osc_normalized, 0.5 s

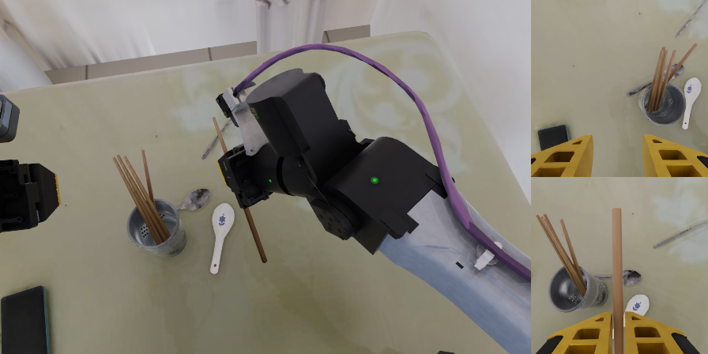R 320 42 247, 46 55 -70, 52 -80 -29, 4. L 277 274 303, 45 -1 -89, 1 -100 2, 28. Camera 97 19 698, 40 -4 -92, -9 -100 0

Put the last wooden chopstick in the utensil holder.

[0.002, 0.436, 0.090, 0.176, -0.275, 0.157, 1.00, 0.000, 0.000, 0.000, 0.000, 0.000, 0.000, 0.40]
